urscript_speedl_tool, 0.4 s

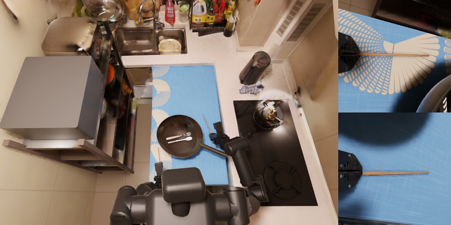R 307 1333 403, -16 87 46, 95 1 31, 5. L -65 1333 136, -5 90 43, 99 -1 14, 5. Camera 1350, -1 92 40, 100 1 0

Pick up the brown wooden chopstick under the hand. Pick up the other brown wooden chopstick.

speedl(in_tool([0.004, 0.001, -0.004, 0.00, 0.00, 0.01]), a=5) # right
rq_move(255) # right
speedl(in_tool([0.002, 0.000, -0.005, 0.02, 0.00, 0.02]), a=5) # left
rq_move(255) # left
